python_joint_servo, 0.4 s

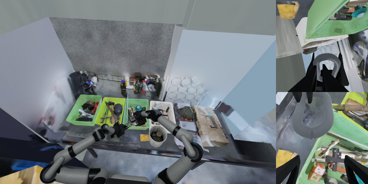R joints 40 152 85 -108 69 5 -62, 447 6 192, -1 48 -88, 84 48 26, 67. L joints 46 108 94 -146 -76 -34 9, 382 71 204, 55 -65 -52, 83 51 24, 9. Camera -46 -30 1044, 70 4 -71, 7 -100 2
right.servo_j([0.690, 2.654, 1.491, -1.887, 1.210, 0.094, -1.089])
right.gripper.move(0.067)
left.servo_j([0.799, 1.885, 1.638, -2.541, -1.327, -0.586, 0.162])
left.gripper.move(0.009)

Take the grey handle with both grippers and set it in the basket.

right.servo_j([0.686, 2.640, 1.503, -1.896, 1.237, 0.080, -1.118])
right.gripper.move(0.068)
left.servo_j([0.808, 2.038, 1.599, -2.489, -1.299, -0.517, 0.077])
left.gripper.move(0.000)
